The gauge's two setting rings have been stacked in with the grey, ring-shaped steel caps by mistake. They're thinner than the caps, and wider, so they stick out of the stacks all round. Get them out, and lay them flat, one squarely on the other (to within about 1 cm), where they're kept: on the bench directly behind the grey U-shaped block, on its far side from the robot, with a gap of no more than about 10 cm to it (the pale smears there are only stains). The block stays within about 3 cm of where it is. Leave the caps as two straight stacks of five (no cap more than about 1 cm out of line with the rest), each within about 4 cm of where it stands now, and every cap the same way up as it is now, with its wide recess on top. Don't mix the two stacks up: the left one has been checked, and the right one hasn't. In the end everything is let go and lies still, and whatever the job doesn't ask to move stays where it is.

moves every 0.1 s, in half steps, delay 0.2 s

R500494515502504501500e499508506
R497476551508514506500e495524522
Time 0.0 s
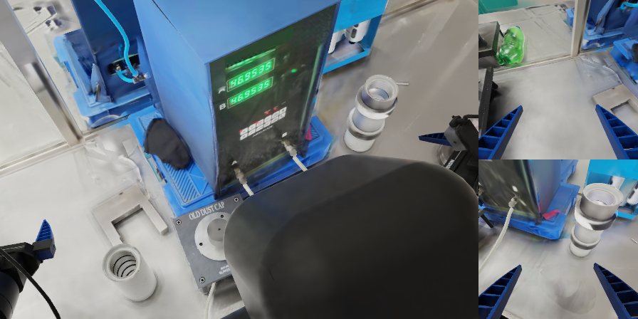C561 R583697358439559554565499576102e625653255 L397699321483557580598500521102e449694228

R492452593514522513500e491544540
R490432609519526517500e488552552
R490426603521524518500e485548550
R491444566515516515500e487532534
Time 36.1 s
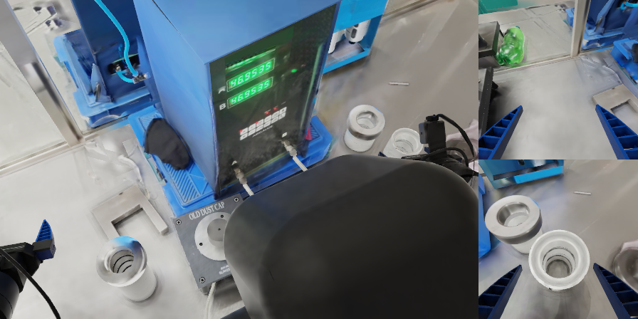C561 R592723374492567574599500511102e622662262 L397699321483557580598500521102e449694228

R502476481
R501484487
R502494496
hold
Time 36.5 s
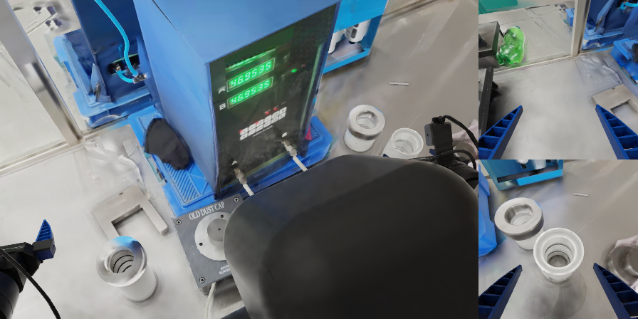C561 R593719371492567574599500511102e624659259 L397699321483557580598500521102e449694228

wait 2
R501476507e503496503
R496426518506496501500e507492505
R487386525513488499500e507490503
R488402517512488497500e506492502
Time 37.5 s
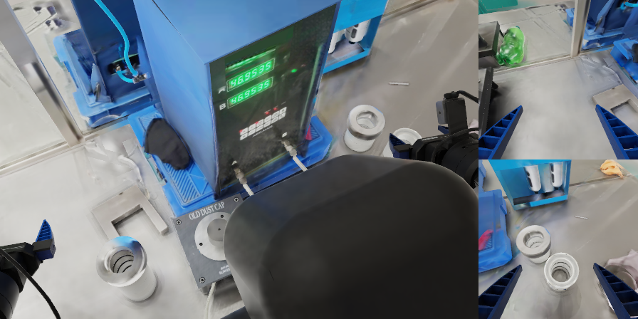C561 R591701374488563577599499517102e625657259 L397699321483557580598500521102e449694228

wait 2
R477516514496492500500e508504532
R431546542485474500500e520506598
R408560565479464498500e525498648
R434538561485472494500e514490628
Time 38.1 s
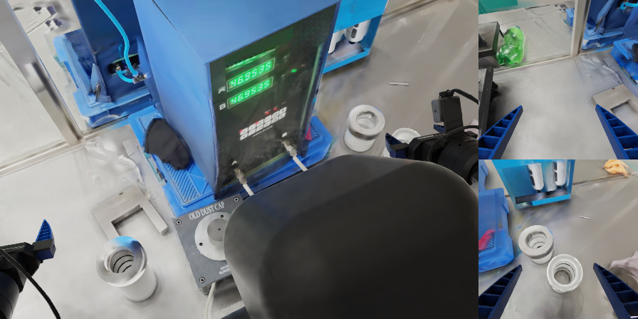C561 R587704376484565574598500522102e626657264 L397699321483557580598500521102e449694228

R474514530493488495500e504492561
R494502508
hold
hold
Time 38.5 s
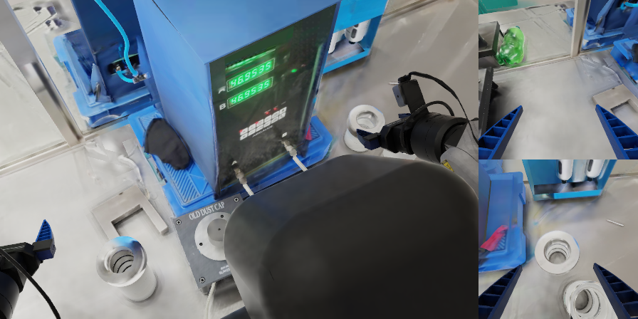C561 R576710385475572565593500536102e629657283 L397699321483557580598500521102e449694228

hold
R497510507
R494518515
R491520520
R491520520
R494512515
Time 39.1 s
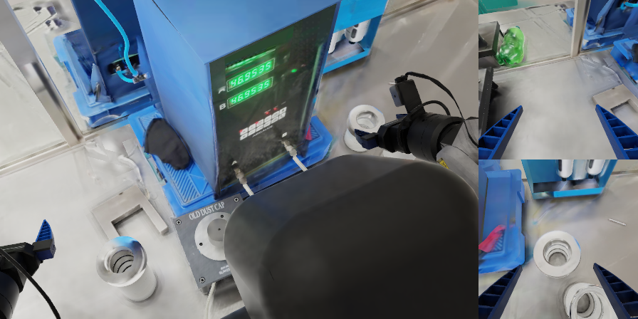C561 R576713386475572565593500536102e628658285 L397699321483557580598500521102e449694228

R494512513
R493514517
R493518517
R493516517
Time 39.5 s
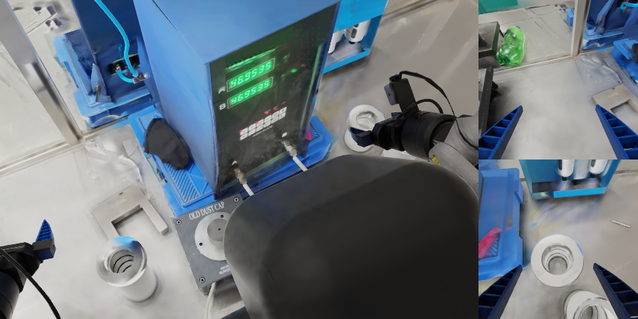C561 R575716390475572565593500536102e626660288 L397699321483557580598500521102e449694228

R494514515
R495508511
R496508509
R496510509
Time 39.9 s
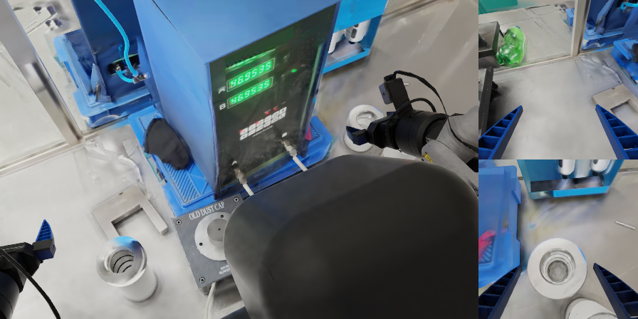C561 R574719392475572565593500536102e625662291 L397699321483557580598500521102e449694228

R496510509
R496508509
R497504507
R498502504500498500460
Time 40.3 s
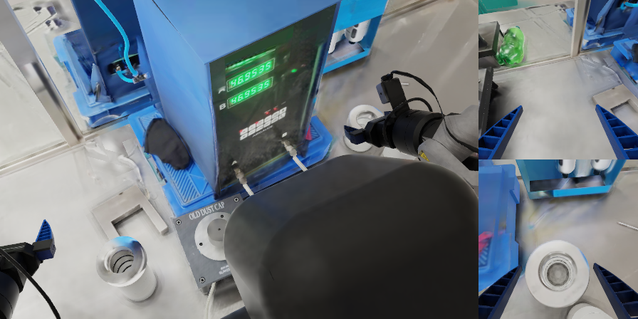C561 R573721394475572565593500536102e624663292 L397699321483557580598500521102e449694228

R499500502501498498460
R499500502503500499460
R499500502502500501460
R500500500500500500460
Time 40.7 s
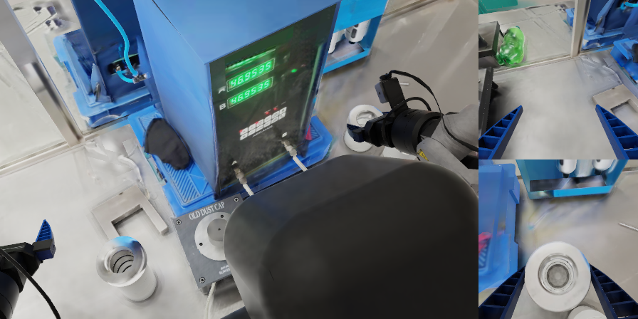C561 R573721395475572565593500536082e623663293 L397699321483557580598500521102e449694228

R500500500500500500460
R500488500
R500476500
R498464504
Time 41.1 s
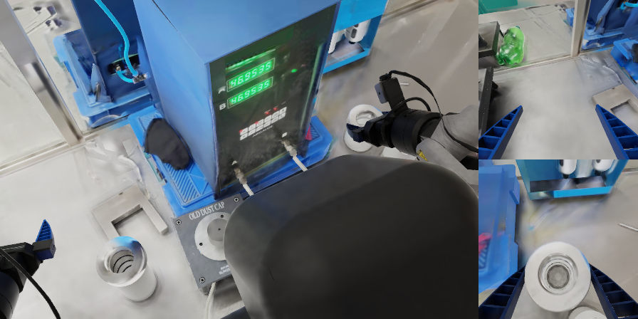C561 R573721395475572564593500536083e623663293 L397699321483557580598500521102e449694228

R496464509
R498476510
R498488506
R498488506
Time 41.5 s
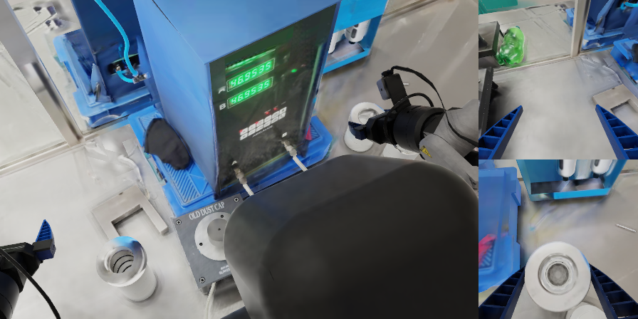C561 R573718394475573564593500536083e624661293 L397699321483557580598500521102e449694228

R497488507
R499488508
R498490506
R498492506
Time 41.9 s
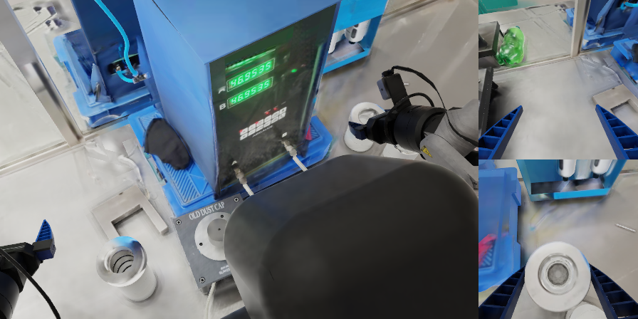C561 R573718394475573564593500536082e624661293 L397699321483557580598500521102e449694228

R498496504
hold
hold
hold
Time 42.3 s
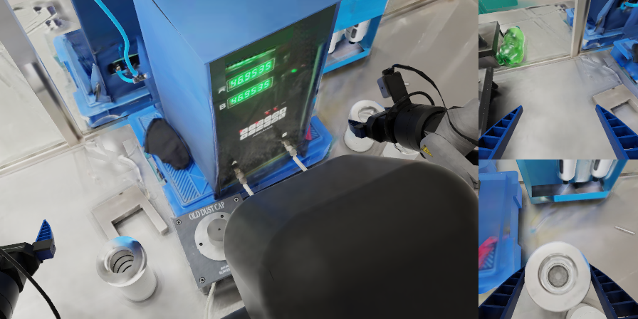C561 R572717394475572564593500536082e625661293 L397699321483557580598500521102e449694228

R498498499e500500500
R493494491499494502490e502498496
R483486479497488501490e505496493
R477480468497486503490e507494490
R468472458496480505490e509492484
R463466449496474505490e510490482
